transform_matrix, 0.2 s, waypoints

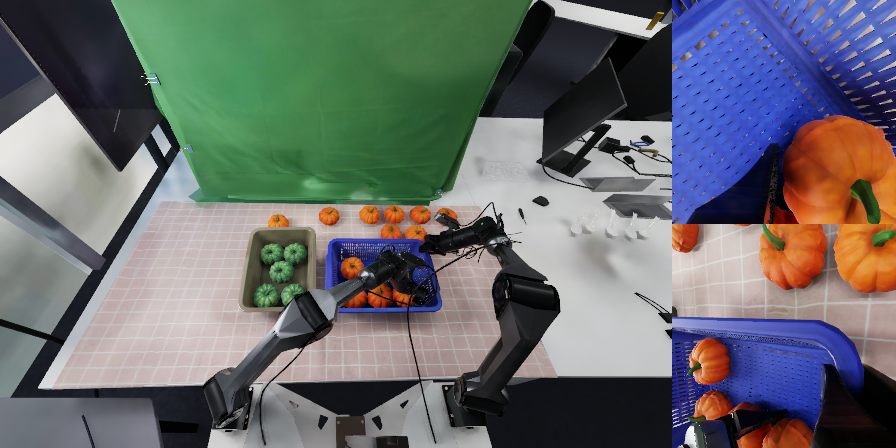R 427 -272 92, 25 51 -82, 1 -85 -53, 18. L 299 -203 37, 7 -41 -91, -67 -69 26, 87. Camera -68 57 852, 62 -3 -78, -1 -100 3
right matrix: 0.969 0.009 0.248 0.427 -0.124 -0.848 0.515 -0.272 0.215 -0.529 -0.821 0.092; gripper: 0.018
left matrix: 0.739 -0.670 0.066 0.299 -0.592 -0.694 -0.409 -0.203 0.320 0.264 -0.910 0.037; gripper: 0.087

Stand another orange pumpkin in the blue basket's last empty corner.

right matrix: 0.968 0.008 0.250 0.427 -0.126 -0.847 0.516 -0.272 0.216 -0.531 -0.819 0.092; gripper: 0.013
left matrix: 0.739 -0.671 0.064 0.298 -0.596 -0.695 -0.402 -0.199 0.314 0.259 -0.914 0.043
